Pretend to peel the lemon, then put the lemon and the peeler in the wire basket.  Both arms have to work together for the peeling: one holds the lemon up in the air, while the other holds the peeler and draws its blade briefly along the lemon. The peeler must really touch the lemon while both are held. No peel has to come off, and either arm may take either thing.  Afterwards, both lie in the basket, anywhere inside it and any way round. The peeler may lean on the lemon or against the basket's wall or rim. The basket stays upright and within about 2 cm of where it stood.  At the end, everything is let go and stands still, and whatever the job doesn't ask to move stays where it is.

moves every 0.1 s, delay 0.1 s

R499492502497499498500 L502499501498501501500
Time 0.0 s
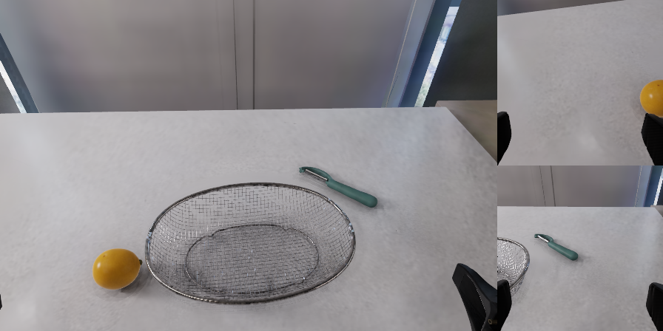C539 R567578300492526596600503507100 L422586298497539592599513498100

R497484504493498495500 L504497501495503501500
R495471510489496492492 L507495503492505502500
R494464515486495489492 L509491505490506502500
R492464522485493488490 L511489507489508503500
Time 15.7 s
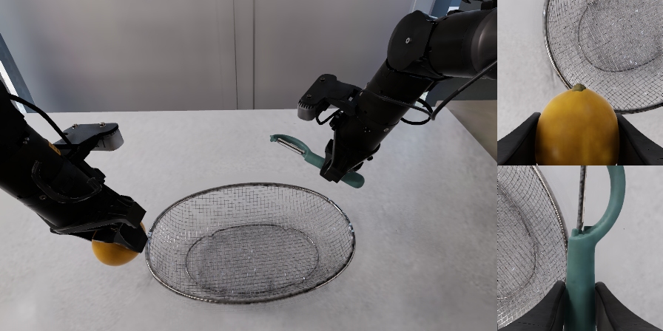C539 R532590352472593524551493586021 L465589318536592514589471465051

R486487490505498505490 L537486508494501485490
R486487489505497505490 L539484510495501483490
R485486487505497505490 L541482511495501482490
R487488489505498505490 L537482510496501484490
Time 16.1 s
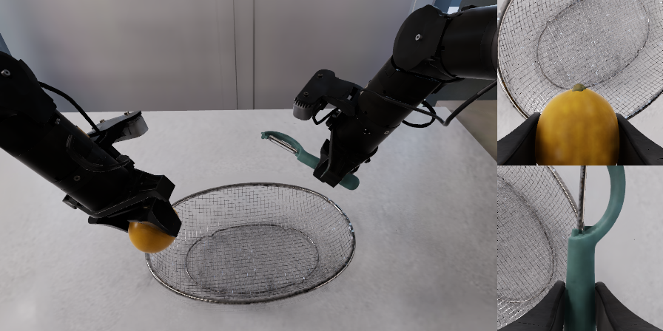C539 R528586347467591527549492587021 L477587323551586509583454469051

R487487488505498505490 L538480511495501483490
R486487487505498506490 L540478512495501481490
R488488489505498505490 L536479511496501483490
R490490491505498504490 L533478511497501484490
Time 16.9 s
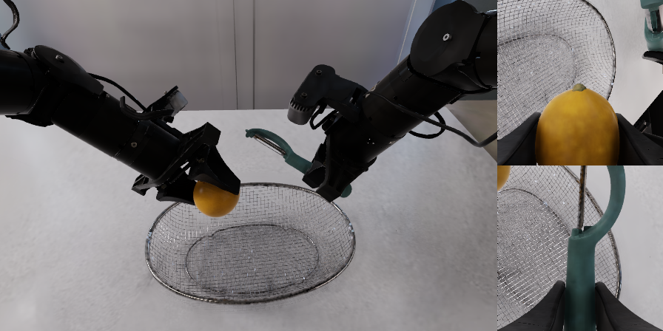C539 R523580338459586531545489589021 L494581332574567504566428477051

R495495500502500502490 L516483503500502491490
R496496500502500502490 L514483502500502492490
R496496500502500502490 L513483502501502492490
R496496499502500502490 L513483502501502492490
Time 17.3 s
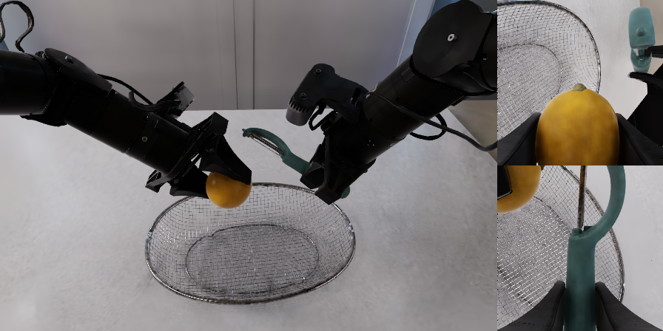C539 R522579337459585532544489589021 L498580334578563504562424479051

R496496499502500502490 L513483502501502493490
R496496500502500503490 L513483502501503493490
R497497501502501502490 L511484500501503494490
R497498502 L508486498501503495490
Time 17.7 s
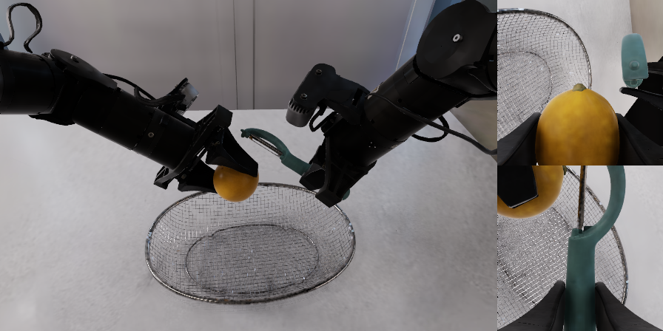C539 R522578336458585532544489589021 L500579335580560504559422480051

R498498503 L507487497501503496490
R498498504 L506487497502503496490
R499498504 L506487497502503496490
R499499503 L506487497502503496490
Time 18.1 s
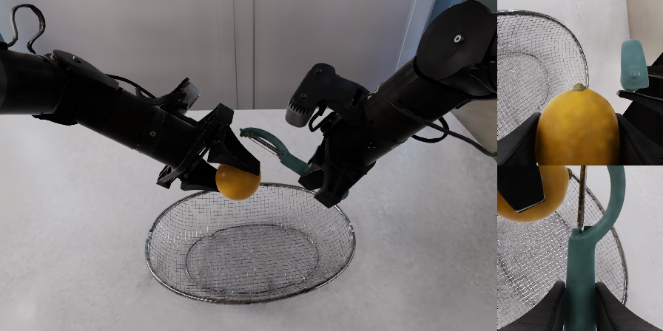C539 R521578336457584533544488589021 L500578336581558503557421480051

R499499502 L504489497501502497490
L503492498
L501495499
L500496499
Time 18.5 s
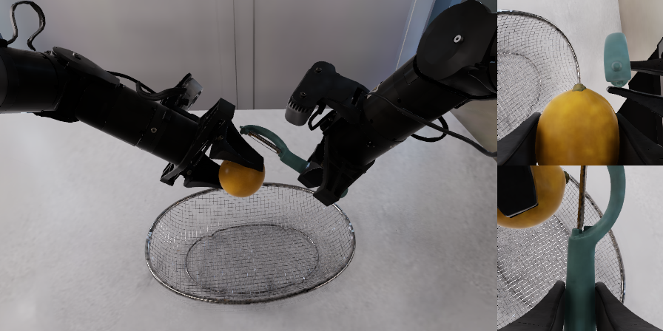C539 R521578337457584534545487589021 L501576335583556502555420478051

L500497500
L500498500
hold
hold
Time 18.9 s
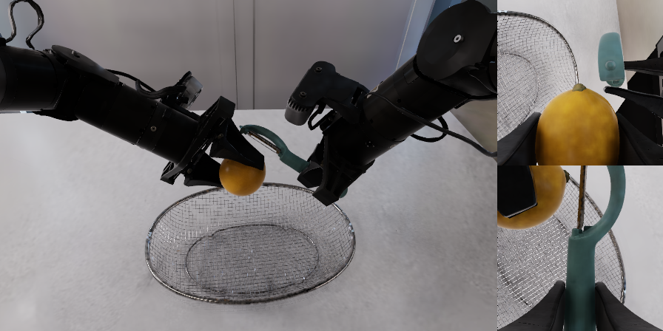C539 R521578337457584534545487588021 L502576335583556502555419478051

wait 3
R495499496
R491498492
R490501490
R493503489
R496508495
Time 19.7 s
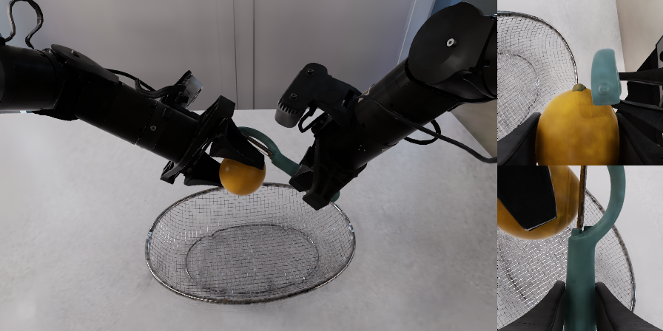C539 R517578334456583534546489588021 L502576335583556502555419478051

R498512500
R498515501
R497517501499498498490
R497516499499497498490
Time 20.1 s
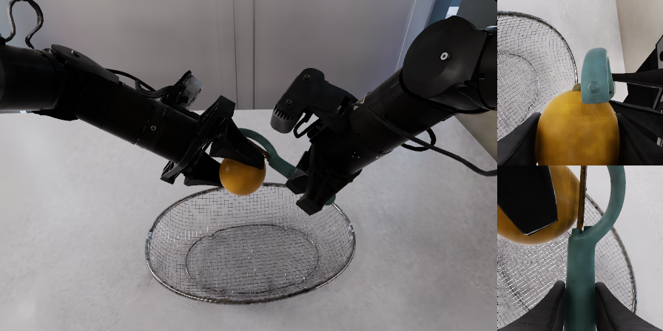C539 R517579335457582536548487587021 L502576335583556502555419478051

R497516497498497498490
R497516495498497498490
R496516495498497498490
R495516492498496498490
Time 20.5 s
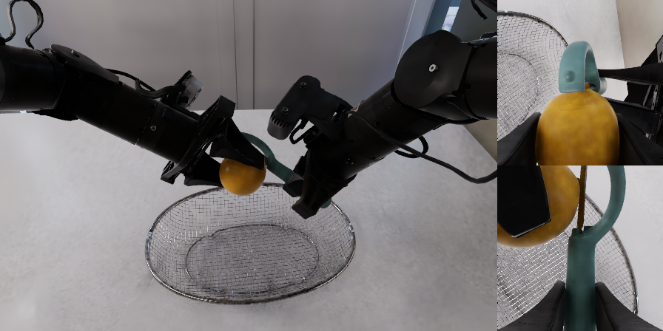C539 R516582336456582537548486586021 L502576335583556502555419478051

R495515490498496498490
R496512490498496498490
R497510491497496498490
R498508492497496498490 L499500502
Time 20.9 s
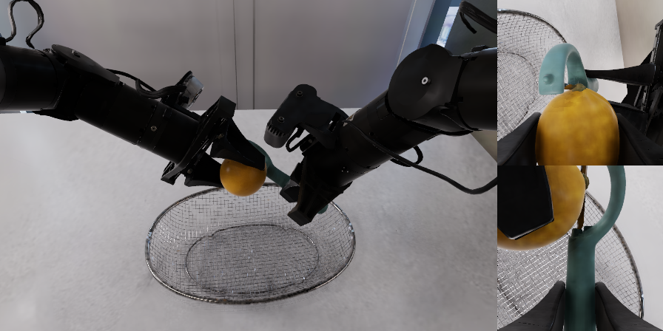C539 R515584336456582537549486586021 L502576334583556502555419478051

R498508492497496498490 L499500502
R498508492498496498490
R498507492498496498490
R498507493498497498490
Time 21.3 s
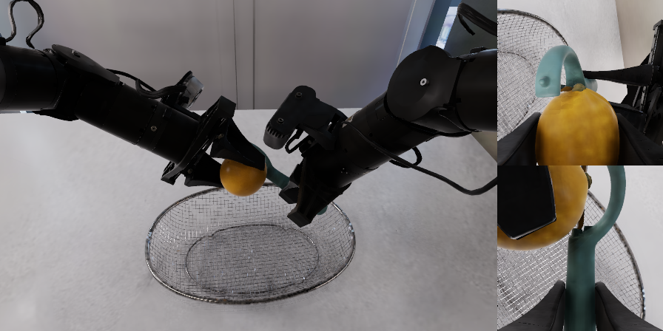C539 R515584336456582537548487587021 L502576334583556501555419478051

R498505494498497498490
R499503495
R500501497
R500501498
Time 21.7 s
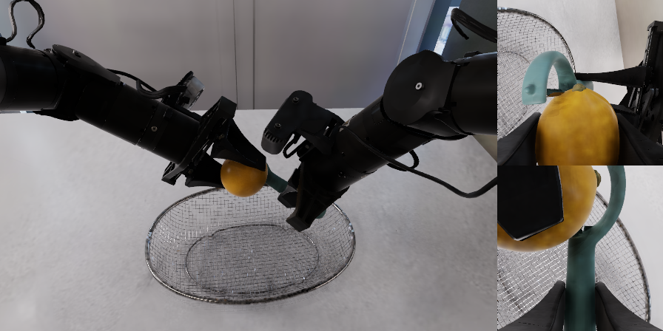C539 R515585335456583536547487587021 L502575334583556501554419478051

hold
hold
hold
hold
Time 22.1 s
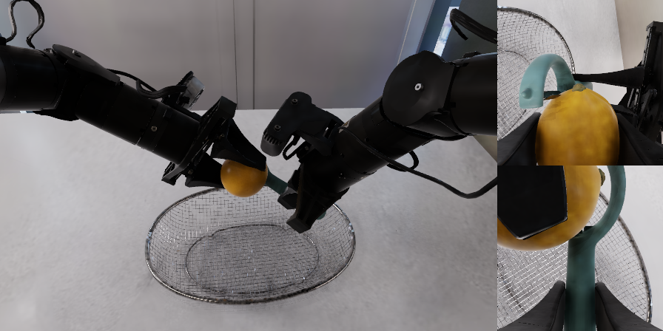C539 R515586334457583535546487588021 L502575334583556501554419478051

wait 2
R504501502 L498506500504502503490
R509502504 L496511499508503505490
R514507507498499499490 L493518498514506507490
R517512510495499498490 L489524497518508509490
R511515509493499497490 L487528496520510511490
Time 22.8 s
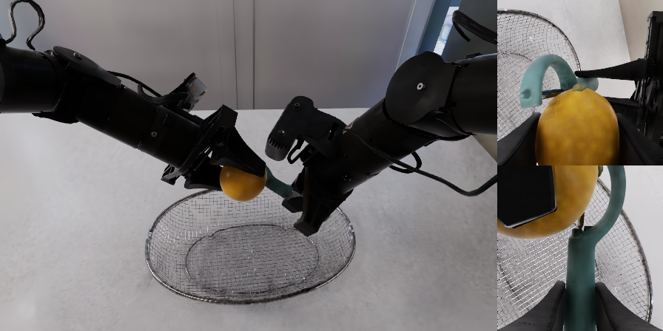C539 R518589334458586530541489590021 L501578334580559504557425466051

R504513510492499497490 L487529493520512512490
R499511509492500496490 L488527490519514512490
R499512508492500494490 L488526488518515512490
R499513508493501493490 L488525487517515512490
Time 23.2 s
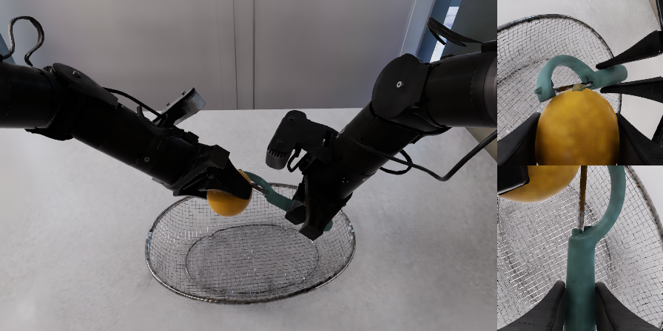C539 R517594334462591517535497594021 L496587334573568510561443445051

R499513507493502492490 L488524486517516512490
R500514509493503492490 L488523485516517512490
R501515509494503492490 L488523485516518512490
R501517510495503493490 L488523485515518512490
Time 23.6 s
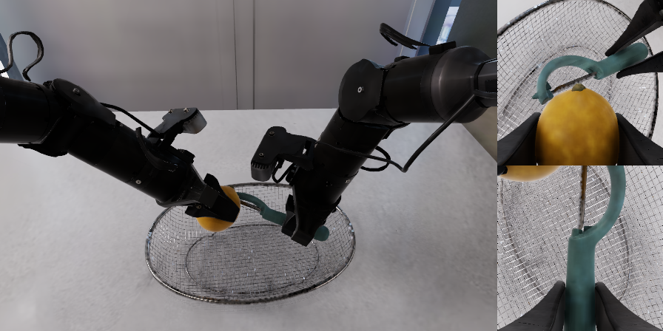C539 R516601332472596505531504595021 L492593332565574514558463427051

R501519510496504494490 L488523484515518512490
R500518511498504495490 L492525486512517511490
R500516511500505497490 L495525487510514509490
R500512512501505499490 L498524489507512507490
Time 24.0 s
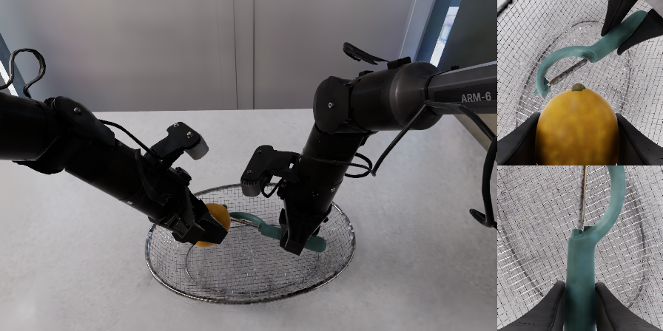C539 R516608331479598498530508595021 L488598330559579516548482414051

R500508513503505500490 L500524490503508505490
R499505514504505501490 L502522490500506503490
R499503514504505501490 L503520490498504502490
R499503514504505502490 L504518490497504502490
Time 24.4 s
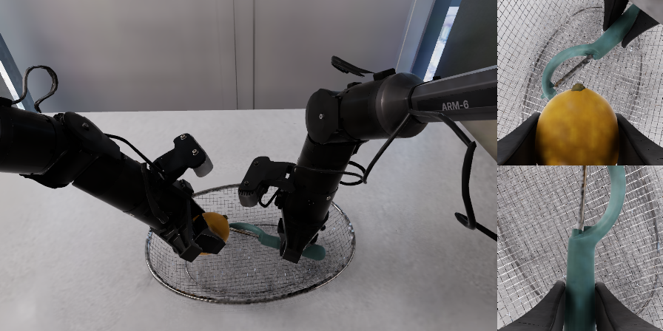C539 R516611330481598496529510595021 L488603330558580518544488411051

R500503515504506502490 L503518489497503502490
R500503515505506502490 L503518489497503502490
R500502515505506502490 L503516489497503501490
R500501514505506502490 L502514489497503501490
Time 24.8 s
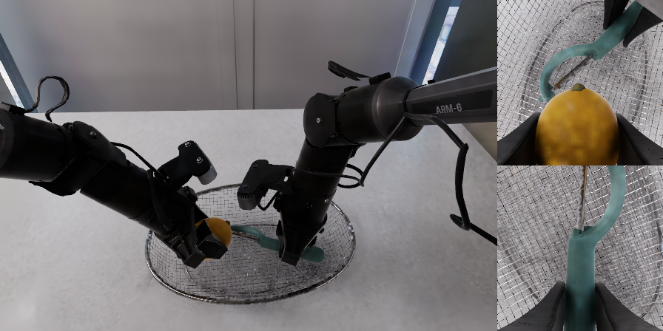C539 R516612331482598496530510595021 L489605330557580518544489411051

R500501513504505502490 L502511489497503501490
R501500513504505502490 L501510489497503501490
R501500513504505502490 L501510488497503501490
R501499513504505502490 L501510488496503501490
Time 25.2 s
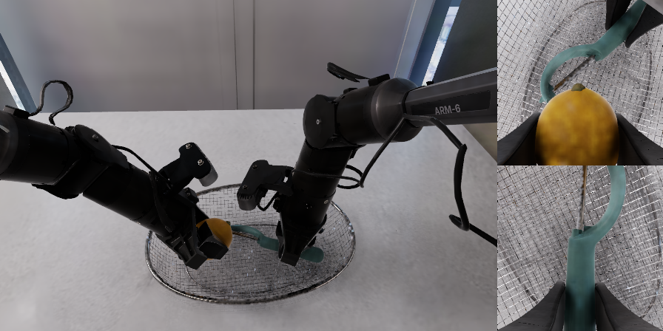C539 R516612331481598497530509595021 L489606330557580519544490411051

R501499511503505501490 L501508490497503501490
R501500508502504501490 L501504493498502501490
R501500505 L501502495
R500499503 L501501497
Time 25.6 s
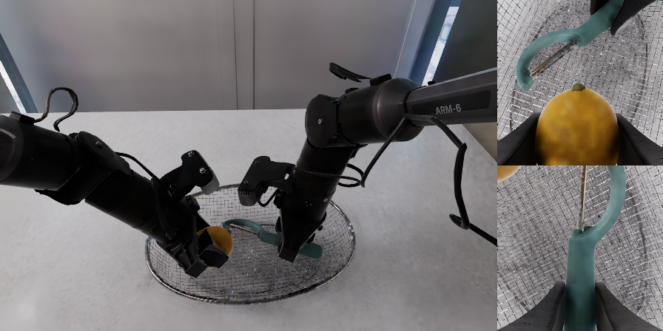C539 R516612334480598500533506594021 L489608328556581516543488410051

L500500498
hold
hold
hold
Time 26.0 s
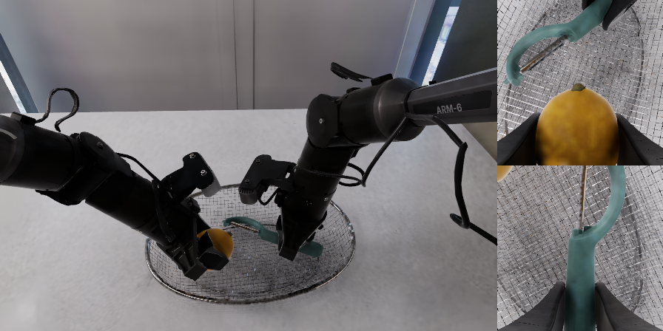C539 R516612334480598501534506594021 L489608328556581515541488410051

hold
R500500500500500500522 L500499501500500500522
R500500500500500500522 L500499501500500500522
R500500500500500500517 L500499501500500500516
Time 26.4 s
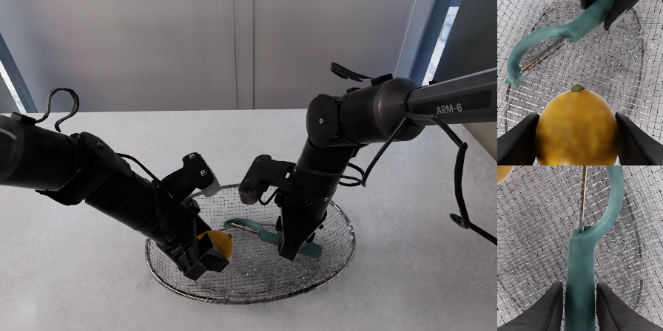C539 R516612334480598501534506594040 L489609328556581515542488410070

hold
hold
hold
hold
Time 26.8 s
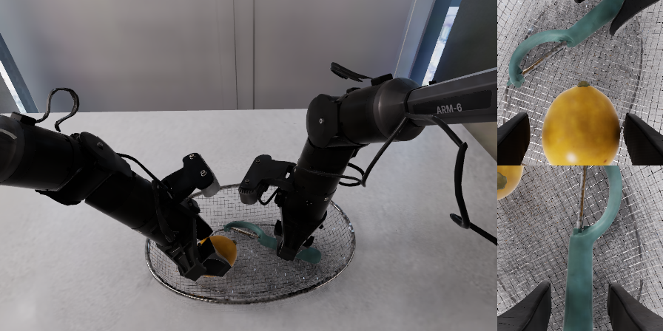C539 R516612334480598501534506594041 L489608328556581515542488410071

R501487499 L497488500
R503474499 L494477499
R506454497 L489459497
R509441494 L484447497
R516440485504499502500 L477444490
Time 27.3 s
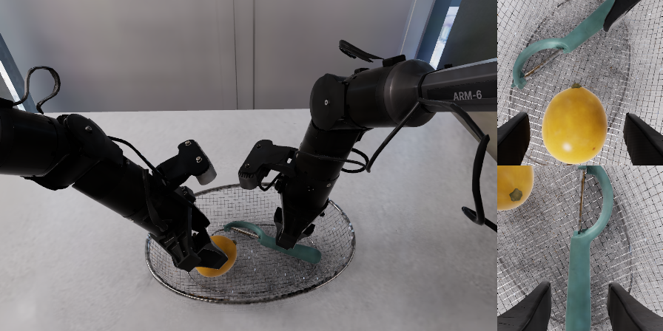C539 R516601335478598502535506594041 L487598326557581514541488409071

R521444476508499504500 L472447483
R519463477508499504500 L476463482
R515480481505499503500 L483478486
R509492486503499502500 L488489490
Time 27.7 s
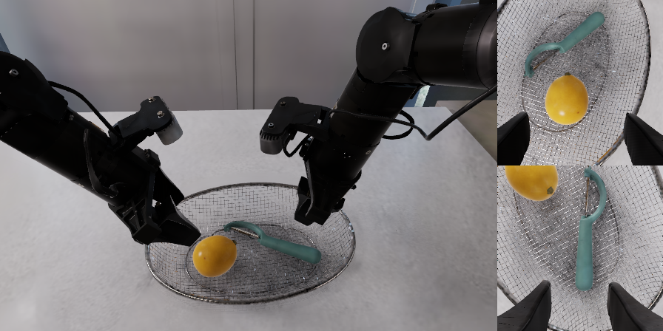C539 R521586329474596510535500594041 L481584322557581514540488409071

R506495490502499502500 L491495492
R504495494503499502500 L491497492
R504494495503499502500 L492498492
R504495495503500502500 L492497493
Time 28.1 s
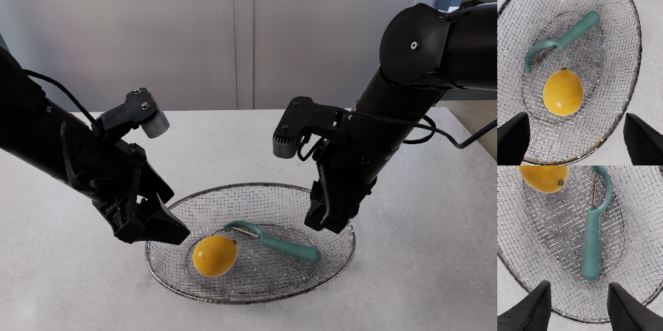C539 R523584326472595512534498594041 L479580320557581515540488409071

R504495494503500502500 L492497493
R503496496 L493499495
R502498498 L495501497
L496502498
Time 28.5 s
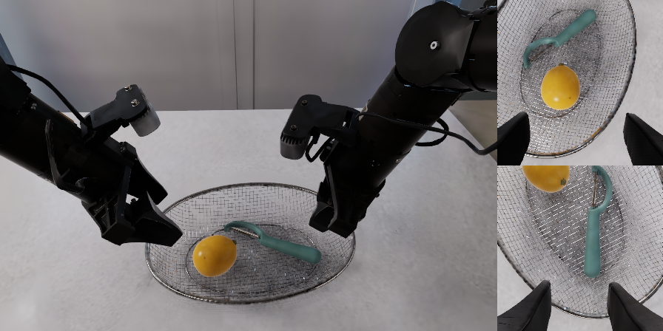C539 R524583325471595514535497594041 L478579318557581515540488409071

L497502498
L497502498
L497502499
L498502499
hold
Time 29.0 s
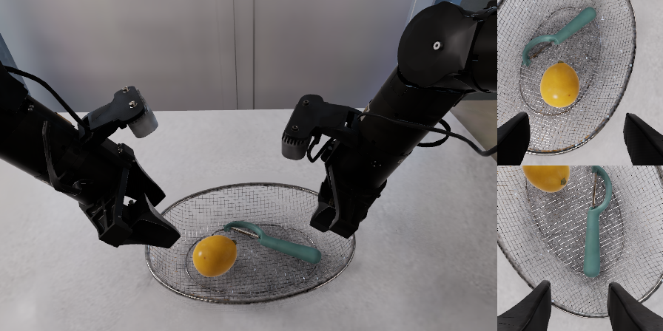C539 R524583325470594515534496594041 L477579318557581515541488410071

hold
hold
hold
hold
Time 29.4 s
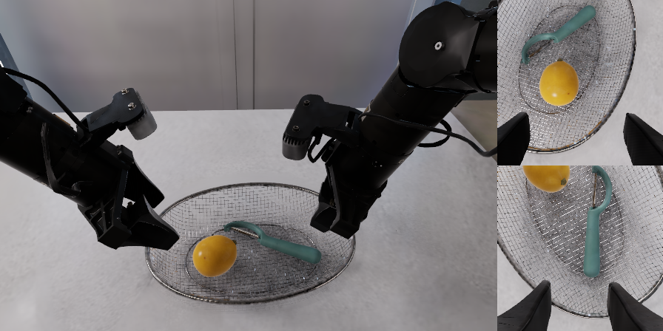C539 R524583324470594515534496594041 L477579317557581514541487410071

hold
hold
hold
hold
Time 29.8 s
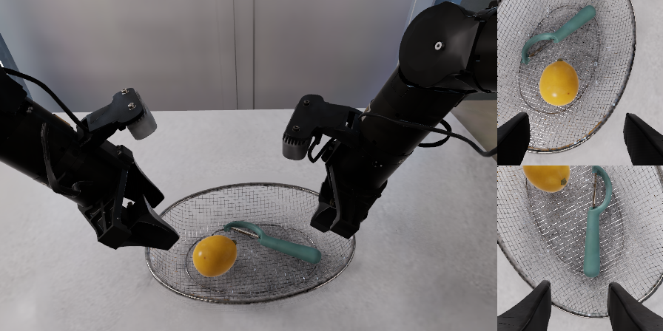C539 R524583324470594515534496594041 L477579317557581514541487410071

hold
hold
hold
hold
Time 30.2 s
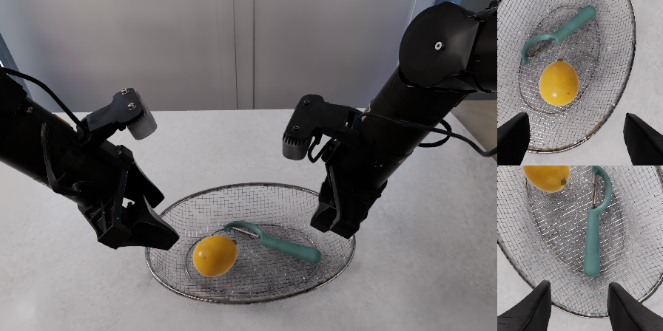C539 R524583324470594515534496594041 L477579317557581514541487410071

hold
hold
hold
hold
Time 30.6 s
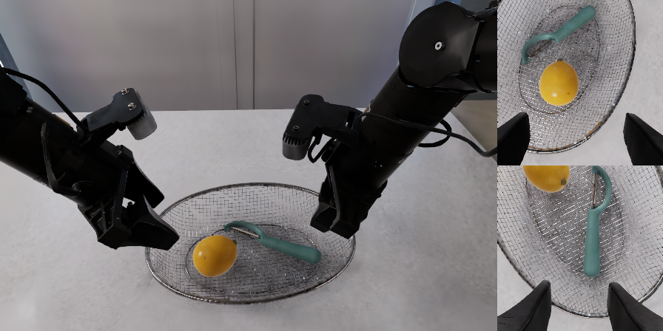C539 R524583324470594515534496594041 L477579317557581514541487410071

done
